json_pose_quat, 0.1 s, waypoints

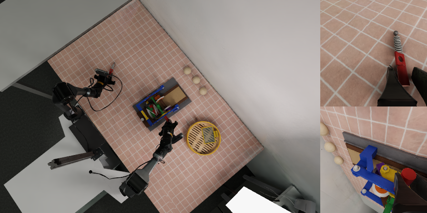R 442 -143 93, 46 45 -76, -87 5 -50, 18. L 335 379 18, 64 43 -64, 53 -85 -5, 31. Camera 341 -178 1400, 9 11 -99, 78 -63 0
{"right": {"position": [0.442, -0.143, 0.093], "rotation": [0.343, -0.689, 0.639, -0.019], "gripper": 0.018}, "left": {"position": [0.335, 0.379, 0.018], "rotation": [0.137, -0.873, -0.240, -0.401], "gripper": 0.031}}

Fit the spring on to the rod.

{"right": {"rotation": [0.343, -0.687, 0.641, -0.020], "gripper": 0.000}, "left": {"position": [0.336, 0.378, 0.018], "rotation": [0.135, -0.875, -0.235, -0.402], "gripper": 0.027}}
